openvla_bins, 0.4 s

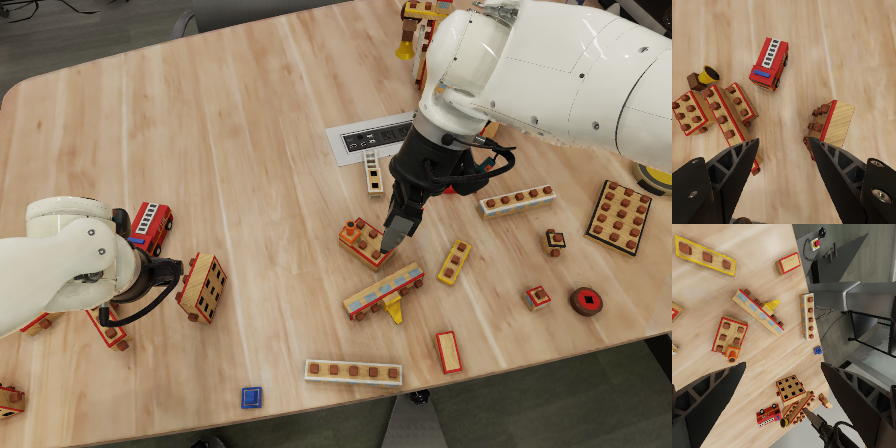R 74 -2 606, -31 71 63, -22 59 -78, 88. L -300 93 654, -14 24 96, 98 -10 16, 61. Camera 744, 0 -51 -86

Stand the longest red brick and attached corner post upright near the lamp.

128 128 128 128 128 128 250 68 136 140 185 79 79 173
